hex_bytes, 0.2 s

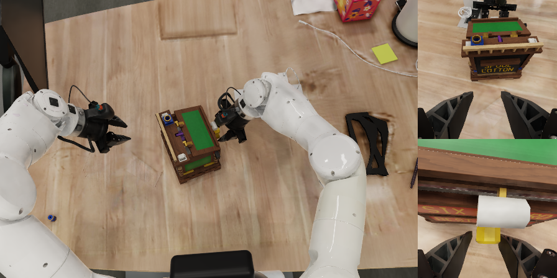R 22 1101 506, -49 86 -11, -39 -10 91, 34. L -247 947 439, 57 80 18, 31 -1 -95, 37. Camera 1169, -1 91 40, 100 1 0

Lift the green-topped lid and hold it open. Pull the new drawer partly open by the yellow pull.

80C7DE7E96318FB6989359F982895081E7827DA88F
